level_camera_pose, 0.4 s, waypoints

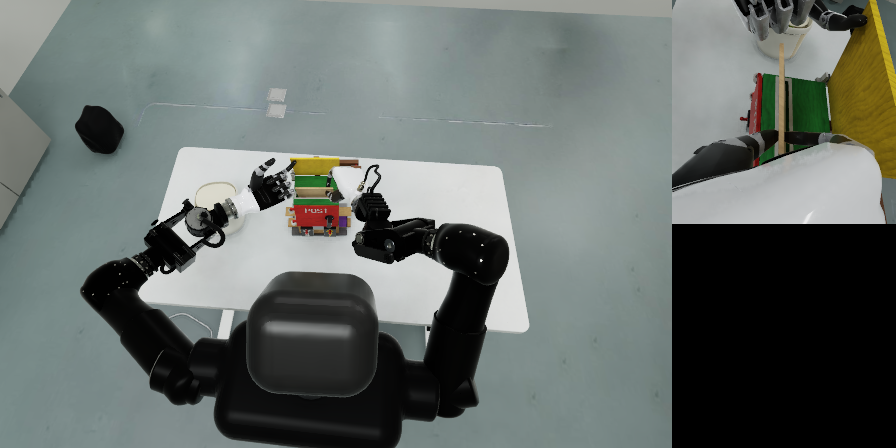R -30 871 565, -64 73 23, 1 -29 96, 2, tips -24 141 197, -32 164 213, -39 127 163, -60 130 156, -82 134 150. L -138 780 587, 47 -71 52, 54 70 47, 76, tips 27 99 188, 26 205 194, 37 127 148, 58 132 141, 79 136 135. Camera 1099, -1 88 47, 100 1 0
R493718391436573523501471596002t500500500i500500500m500500500r500500500l500500500 L465695397547429552554570547076t500500500i500500500m500500500r500500500l500500500

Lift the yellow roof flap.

R493720392436573523501471596000 L465695397547429552554570547080
